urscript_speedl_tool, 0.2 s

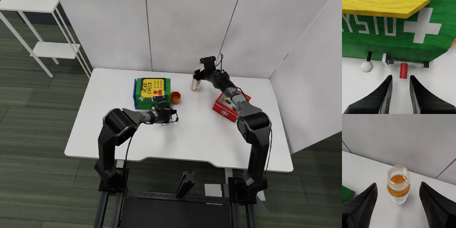R 182 773 683, -23 62 75, 96 1 28, 63. L -31 905 506, -6 83 56, 99 0 12, 24. Camera 961, 2 88 48, 100 -2 0

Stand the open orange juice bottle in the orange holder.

speedl(in_tool([0.001, -0.001, 0.056, 0.00, 0.00, 0.00]), a=5) # right
rq_move(93) # right
speedl(in_tool([0.000, 0.000, 0.000, 0.00, 0.00, 0.00]), a=5) # left
rq_move(194) # left
